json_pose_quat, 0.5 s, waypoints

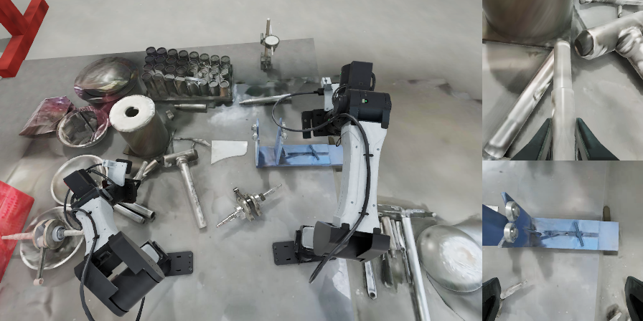R 275 -282 302, 47 -2 -88, -3 -100 1, 98. L 256 307 100, 66 -22 -72, -25 -97 8, 20. Camera -116 -34 873, 48 -2 -88, -9 -100 -2
{"right": {"position": [0.275, -0.282, 0.302], "rotation": [0.007, 0.970, -0.012, 0.242], "gripper": 0.098}, "left": {"position": [0.256, 0.307, 0.100], "rotation": [0.082, 0.921, -0.101, 0.368], "gripper": 0.020}}

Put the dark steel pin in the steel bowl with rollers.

{"left": {"position": [0.292, 0.465, 0.099], "rotation": [0.003, 0.920, 0.058, 0.388], "gripper": 0.000}}
